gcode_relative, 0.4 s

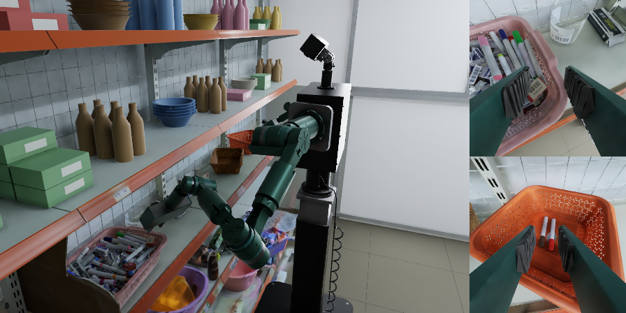R 458 -749 133, 81 -10 -58, -12 -99 -1, 28. L 430 513 133, 61 -26 -75, -39 -92 0, 39. Camera -225 1396 779, 35 -87 -34, -93 -37 0

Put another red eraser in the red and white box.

T1 G91 G1 X0.0 Y0.0 Z0.0 A0.0 B0.0 C0.0 S28.1
T2 G91 G1 X-4.1 Y23.4 Z0.3 A0.1 B0.4 C-1.1 S39.6
